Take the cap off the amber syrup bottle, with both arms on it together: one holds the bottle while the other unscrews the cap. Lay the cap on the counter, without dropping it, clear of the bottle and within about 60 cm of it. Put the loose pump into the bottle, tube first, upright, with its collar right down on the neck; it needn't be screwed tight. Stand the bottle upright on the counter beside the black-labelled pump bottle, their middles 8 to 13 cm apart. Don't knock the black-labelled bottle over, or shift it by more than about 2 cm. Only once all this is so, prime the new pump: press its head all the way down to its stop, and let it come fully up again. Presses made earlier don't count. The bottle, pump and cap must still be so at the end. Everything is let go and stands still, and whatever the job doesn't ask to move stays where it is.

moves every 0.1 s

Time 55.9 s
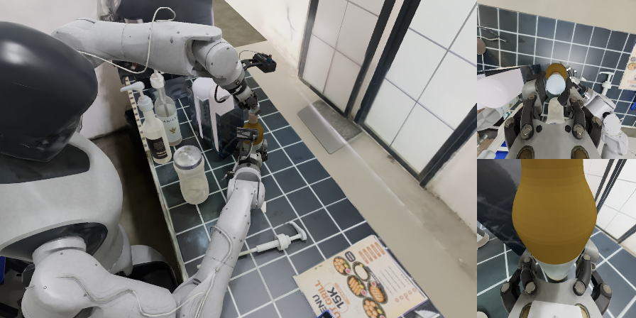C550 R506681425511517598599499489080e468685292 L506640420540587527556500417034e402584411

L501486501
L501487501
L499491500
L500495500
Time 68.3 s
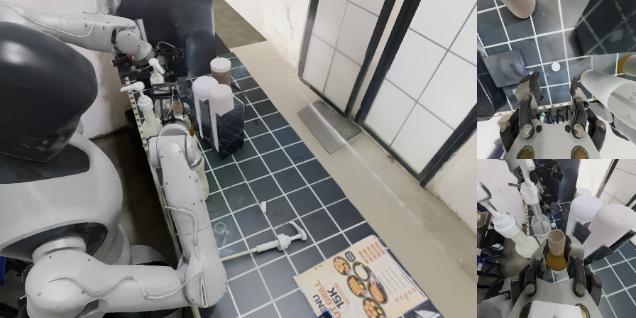C550 R447647427488528595599500513031e472675305 L428674491542590510524500403054e336591449

R500502499
R500504499
R500504500
R499504500
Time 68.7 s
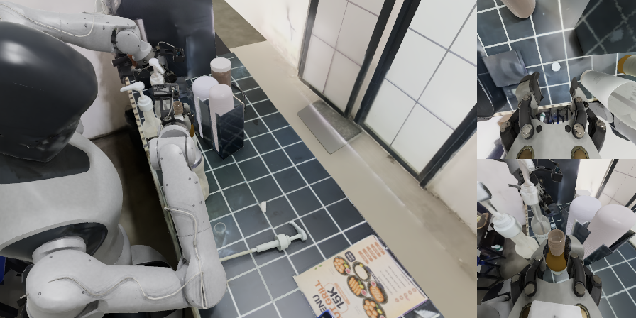C550 R447646427488526596599500513031e472676305 L428674491542590510524500403054e336591449

R499504500
R499504500499499500532
R499504500499499500532
R500503500499500500527
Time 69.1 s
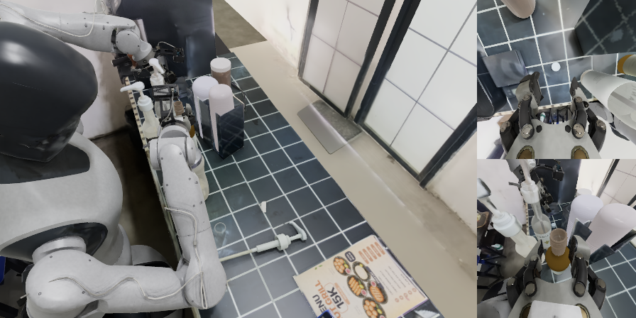C550 R447648427487527595599500513057e472676305 L428674491542590510524500403054e336591449

R501500500500500500509
hold
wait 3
R500498495
R501497490
